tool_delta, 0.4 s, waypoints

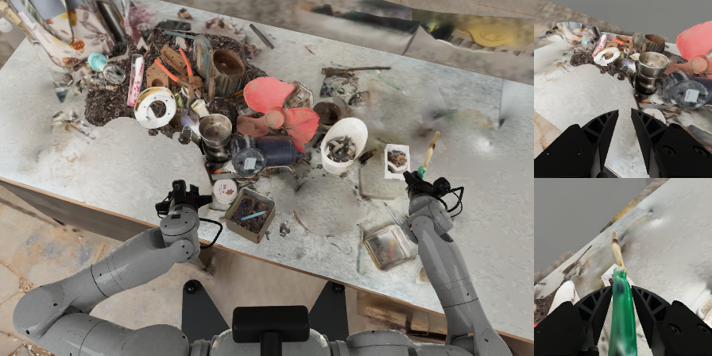R 461 1071 508, 25 58 77, 68 46 -57, 28. L -226 1027 457, -14 64 76, 98 0 18, 30. Camera 1219, 0 90 43, 100 -1 0

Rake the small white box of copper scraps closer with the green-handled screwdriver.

R513600581483507459472 L500500500500500500501
